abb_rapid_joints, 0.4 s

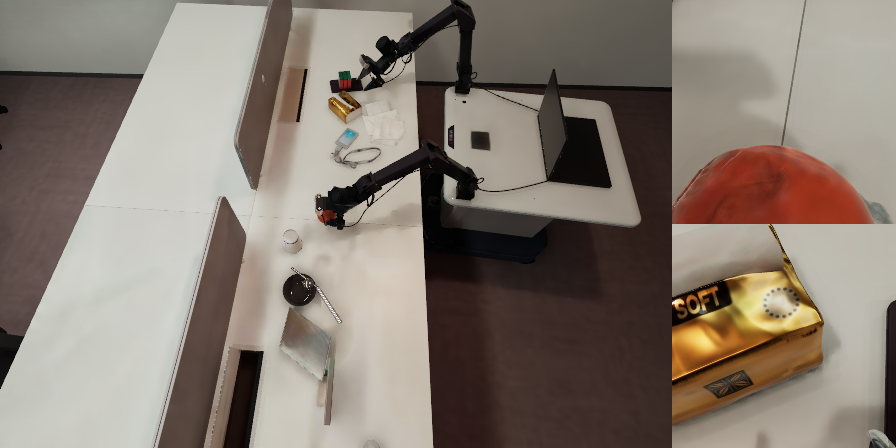R joints 10 104 65 0 -15 -6, 482 -175 105, 67 38 -64, 42 -90 -10, 81. L joints 26 132 109 -30 14 7, 549 517 61, 59 4 -80, 21 -97 11, 72. Camera 421 1155 1258, 6 -45 -89, -99 -14 0
T_ROB_R: MoveAbsJ [10.3,104.5,65.1,0.0,-15.4,-5.6], vmax, fine, tool0;
T_ROB_R: g_MoveTo 80.7;
T_ROB_L: MoveAbsJ [25.7,131.8,109.0,-29.7,13.7,6.7], vmax, fine, tool0;
T_ROB_L: g_MoveTo 71.5;

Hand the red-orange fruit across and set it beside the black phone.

T_ROB_R: MoveAbsJ [15.5,101.4,60.0,6.3,-18.0,-2.6], vmax, fine, tool0;
T_ROB_R: g_MoveTo 81.8;
T_ROB_L: MoveAbsJ [24.2,124.6,105.4,-39.6,22.0,6.3], vmax, fine, tool0;
T_ROB_L: g_MoveTo 31.6;
